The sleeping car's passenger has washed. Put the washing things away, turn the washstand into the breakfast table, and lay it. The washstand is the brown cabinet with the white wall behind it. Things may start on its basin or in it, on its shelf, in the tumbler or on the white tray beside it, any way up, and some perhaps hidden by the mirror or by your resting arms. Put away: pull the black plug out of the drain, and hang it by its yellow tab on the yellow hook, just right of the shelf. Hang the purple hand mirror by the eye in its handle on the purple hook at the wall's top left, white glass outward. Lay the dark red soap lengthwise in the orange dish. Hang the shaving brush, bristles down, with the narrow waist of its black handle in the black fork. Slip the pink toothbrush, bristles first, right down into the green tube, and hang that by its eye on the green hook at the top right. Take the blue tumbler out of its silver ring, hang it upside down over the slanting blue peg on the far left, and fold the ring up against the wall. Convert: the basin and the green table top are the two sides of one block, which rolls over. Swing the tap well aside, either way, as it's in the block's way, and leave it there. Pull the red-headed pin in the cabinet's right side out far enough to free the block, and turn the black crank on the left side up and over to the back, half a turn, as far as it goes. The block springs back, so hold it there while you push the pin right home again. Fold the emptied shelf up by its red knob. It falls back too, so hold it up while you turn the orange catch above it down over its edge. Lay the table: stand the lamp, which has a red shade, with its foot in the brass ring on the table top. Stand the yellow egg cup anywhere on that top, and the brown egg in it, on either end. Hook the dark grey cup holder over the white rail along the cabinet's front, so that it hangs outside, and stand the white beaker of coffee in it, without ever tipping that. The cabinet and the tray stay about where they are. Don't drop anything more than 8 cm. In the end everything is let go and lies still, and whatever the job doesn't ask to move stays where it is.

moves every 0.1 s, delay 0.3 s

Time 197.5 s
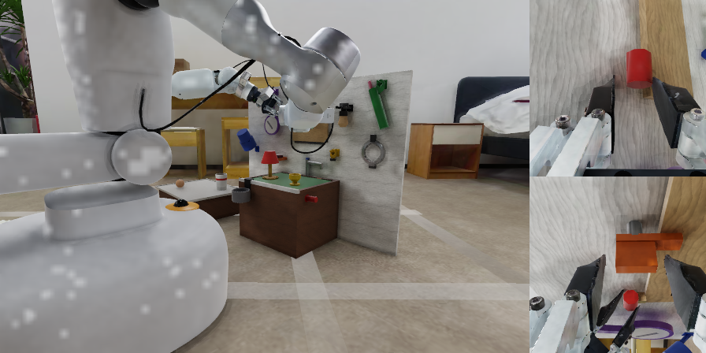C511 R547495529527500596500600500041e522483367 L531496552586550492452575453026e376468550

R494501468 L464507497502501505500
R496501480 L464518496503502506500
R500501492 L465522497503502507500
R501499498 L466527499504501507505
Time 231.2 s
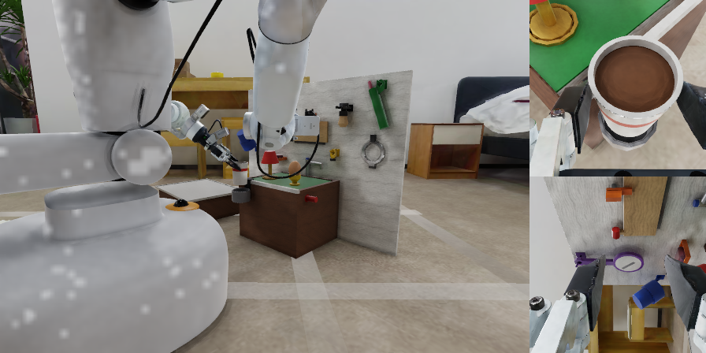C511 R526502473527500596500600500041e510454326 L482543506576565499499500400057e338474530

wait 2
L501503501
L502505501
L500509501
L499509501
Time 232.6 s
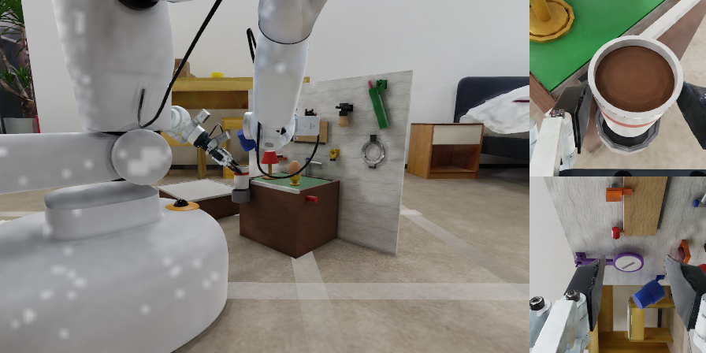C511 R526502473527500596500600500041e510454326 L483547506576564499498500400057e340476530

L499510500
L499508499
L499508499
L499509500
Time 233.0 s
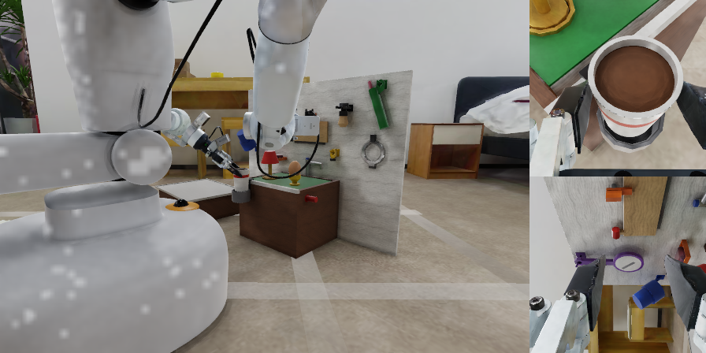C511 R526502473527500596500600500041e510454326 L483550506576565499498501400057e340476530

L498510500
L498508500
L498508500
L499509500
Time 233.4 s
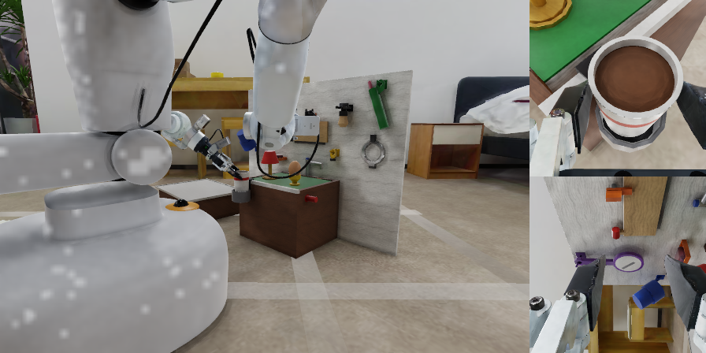C511 R526502473527500596500600500041e510454326 L483552506576565499498501400057e341477529

L498511500
L498508500
L498509501
L499509500
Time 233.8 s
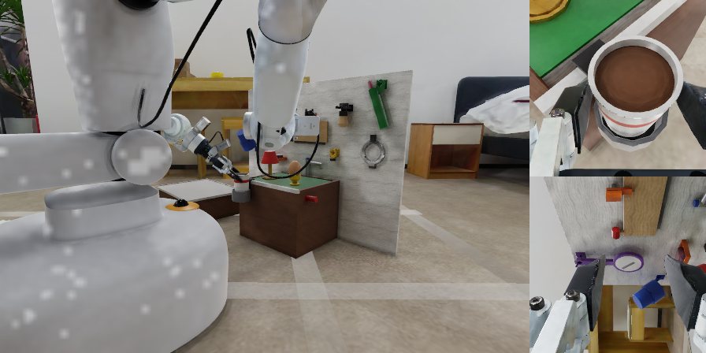C511 R526502473527500596500600500041e510454326 L483554506576564499498500400057e341478529

L498511500
L498508501
L498505501
L499503500
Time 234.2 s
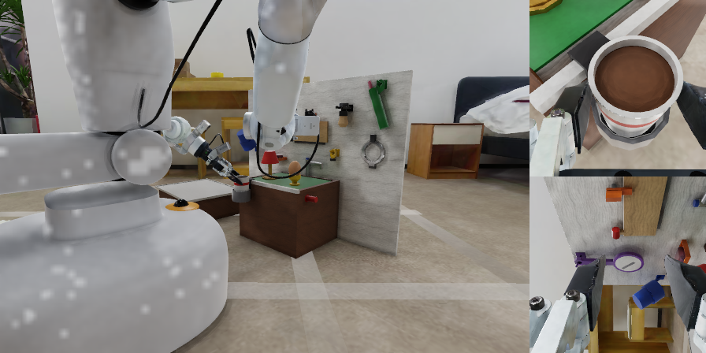C511 R526502473527500596500600500041e510454326 L483556506576565499498500400057e341479528

L499503500
L499503500
L499502500
L499502500
L499502500
L499502500
L500500500
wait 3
L500500500500500500514
L500500500500500500514
L500500500500500500512
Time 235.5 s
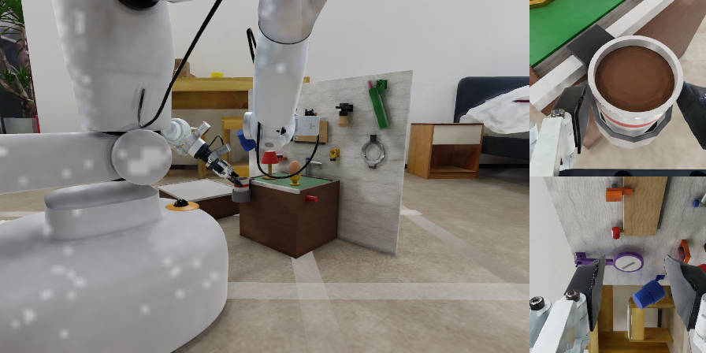C511 R526502473527500596500600500041e510454326 L483557506576565499498500400057e341480528

L500499503501500500505
hold
hold
hold
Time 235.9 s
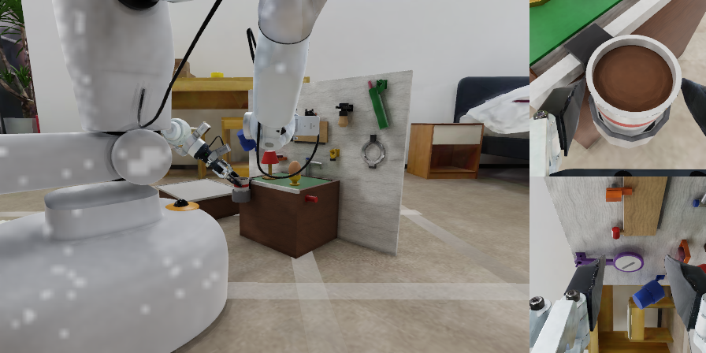C511 R526502473527500596500600500041e510454326 L483557505576565499498500400069e341480528

hold
L491492500
L482485500
L477481498
L477479497
L478474493499500500510
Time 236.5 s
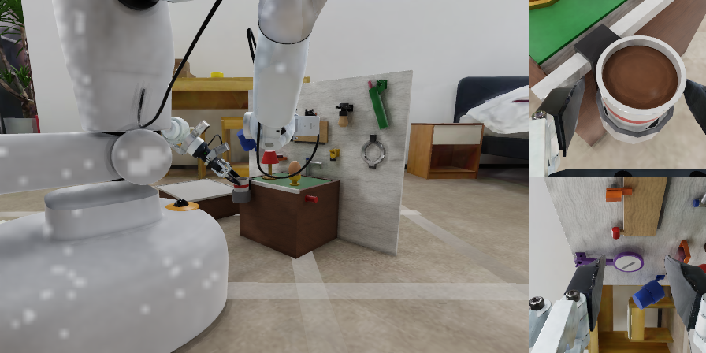C511 R526502473527500596500600500041e510454326 L480556507576565500498501400069e340476529

L478469490499500500510
L480464484499501499524
L482462482499501499519
L490477486499501500513
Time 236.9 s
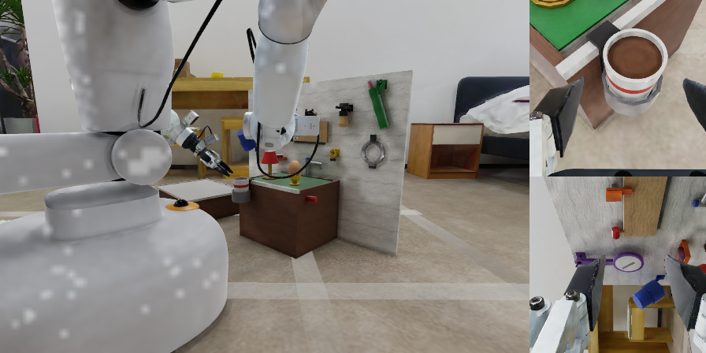C511 R526502473527500596500600500041e510454326 L470545506576565500499501400077e334460533

L497492492
L499500498
hold
hold
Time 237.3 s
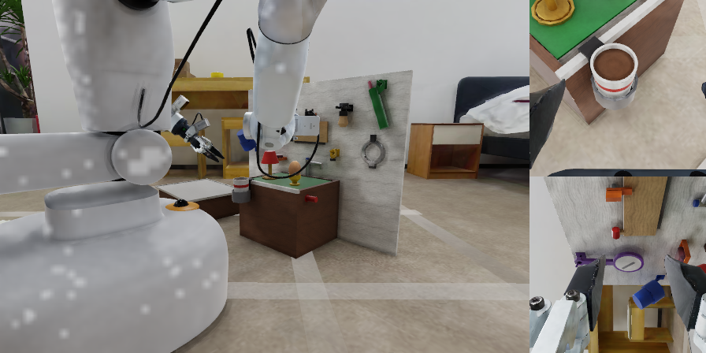C511 R526502473527500596500600500041e510454326 L466535502576564499498501400095e332448536

hold
hold
hold
hold
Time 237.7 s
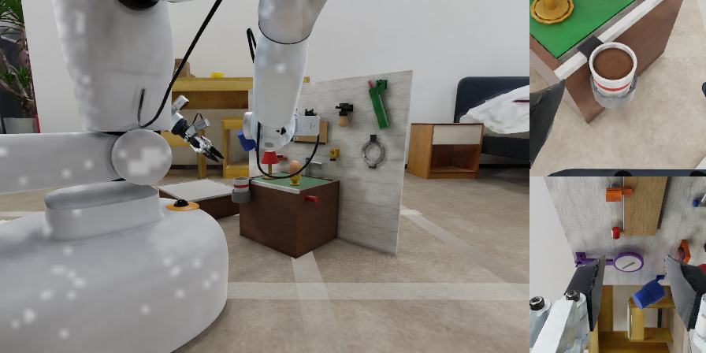C511 R526502473527500596500600500041e510454326 L466535502576565499498500400095e332448536

hold
hold
hold
hold
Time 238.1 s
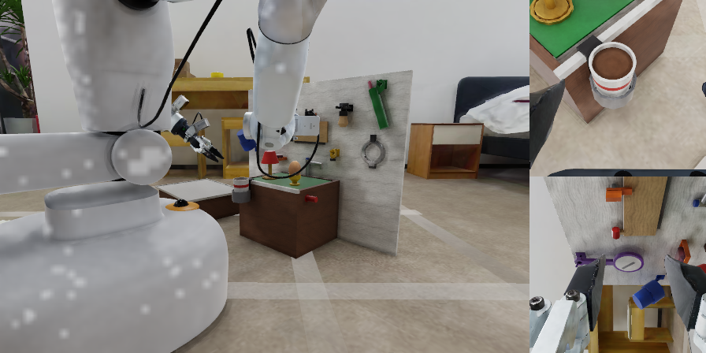C511 R526502473527500596500600500041e510454326 L465535501576565499498500400095e332448536

hold
hold
hold
hold
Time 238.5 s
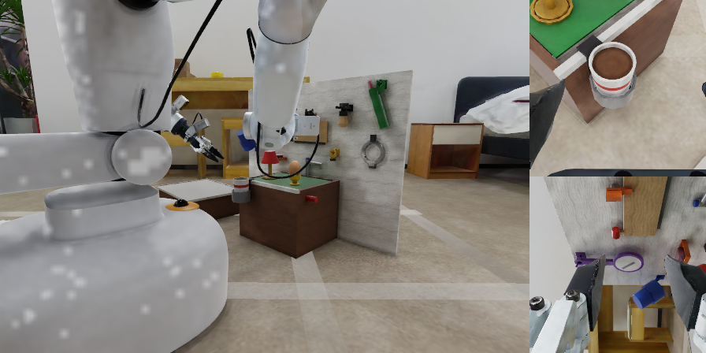C511 R526502473527500596500600500041e510454326 L465535501576565499498500400095e332448536

done
